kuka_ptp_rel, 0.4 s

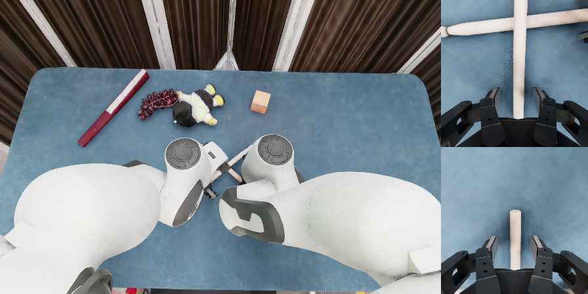R joints 11 22 7 -141 -1 166 103, 462 -84 25, 4 6 -100, -78 63 0, 46. L joints -18 22 -5 -142 -2 169 -20, 448 54 23, 6 -7 -100, -71 -71 0, 46. Camera 233 1 880, 37 1 -93, 6 -100 2

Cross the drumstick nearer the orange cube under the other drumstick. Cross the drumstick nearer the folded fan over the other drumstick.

R: PTP_REL {A1 -0.06, A2 -0.04, A3 0.01, A4 -0.04, A5 0.02, A6 0.01, A7 -0.07}
R: GRIP(46.2)
L: PTP_REL {A1 -0.01, A2 -0.09, A3 -0.01, A4 -0.03, A5 0.01, A6 -0.04, A7 -0.01}
L: GRIP(46.2)
